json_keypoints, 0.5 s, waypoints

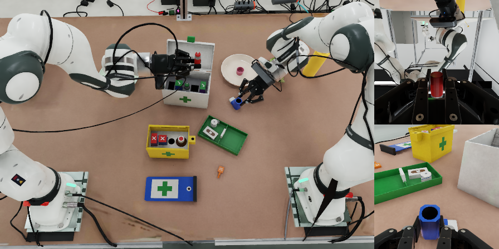R 386 -251 40, -44 73 -52, 86 52 0, 31. L 410 -48 287, -1 -100 1, 100 -1 0, 24. Camera -231 7 1070, 44 -1 -90, -3 -100 0
{"right": {"points": [438.9, -339.2, 101.9, 363.8, -264.4, 40.1, 407.8, -237.9, 40.0]}, "left": {"points": [411.2, 72.4, 286.3, 431.7, -47.8, 286.9, 388.2, -47.4, 287.0]}}

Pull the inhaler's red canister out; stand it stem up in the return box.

{"right": {"points": [438.9, -339.0, 101.7, 351.2, -271.7, 40.1, 419.9, -230.2, 40.0]}, "left": {"points": [410.6, 73.0, 287.4, 419.4, -47.1, 287.2, 399.4, -46.9, 287.2]}}
